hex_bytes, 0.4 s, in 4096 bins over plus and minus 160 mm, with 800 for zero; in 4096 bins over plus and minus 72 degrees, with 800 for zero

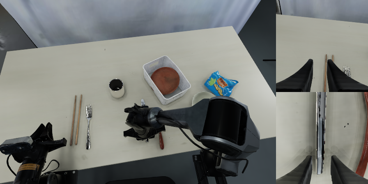R 37 697 151, 18 98 -4, 98 -17 10, 23. L -317 541 145, -13 31 94, 98 -8 16, 16. Camera 718, 0 89 46, 100 0 0

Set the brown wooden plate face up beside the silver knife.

A0DA444B18678308D6C1B800800800800800800D46
